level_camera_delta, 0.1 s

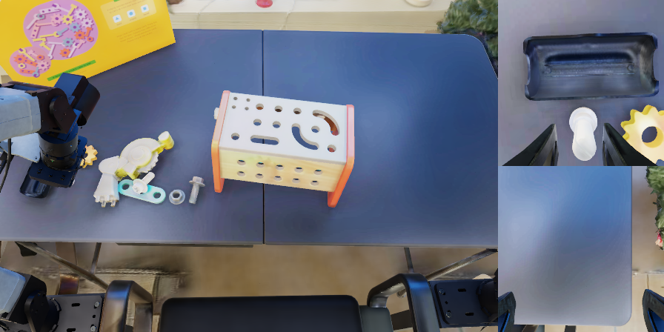R 483 368 360, -1 88 47, 100 -1 3, 98. L -370 630 321, -40 91 4, 12 1 99, 37. Camera 670, 1 88 48, 100 -1 0

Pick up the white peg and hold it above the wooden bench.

R500500500500500500458 L500499501501500500493
